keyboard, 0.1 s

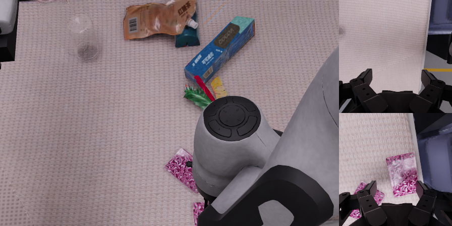R 82 778 238, 2 100 -2, -13 -1 -99, 69. L -247 493 303, -1 100 2, 11 2 -99, 85. Camera 815, 0 87 48, 100 0 0

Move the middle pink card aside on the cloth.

R> a10 w18 e7
